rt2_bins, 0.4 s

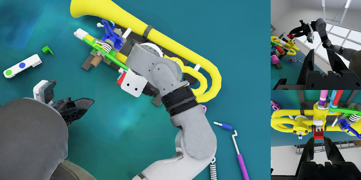R 368 -62 194, 51 8 -86, 8 99 13, 23. L 191 27 200, 42 -75 52, -79 -1 61, 32. Camera 6 -175 949, 33 14 -93, 40 -92 0

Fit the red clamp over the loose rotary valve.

0 137 125 125 114 128 122 234 128 128 128 128 128 128 157
